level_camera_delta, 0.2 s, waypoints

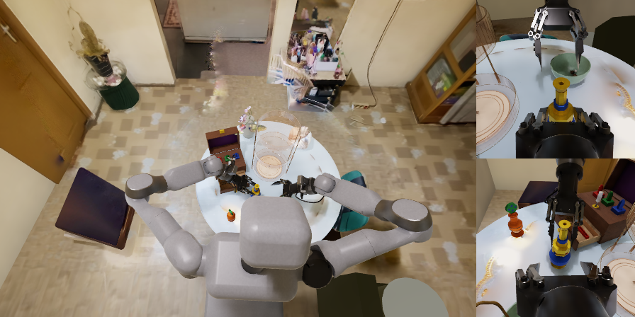R 177 1207 463, -71 69 14, 13 -7 99, 73. L 102 1248 483, 75 63 -20, -25 0 -97, 43. Camera 1331, 0 88 48, 100 0 0

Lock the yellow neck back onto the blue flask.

R494549515494481513501 L502462503501493496457
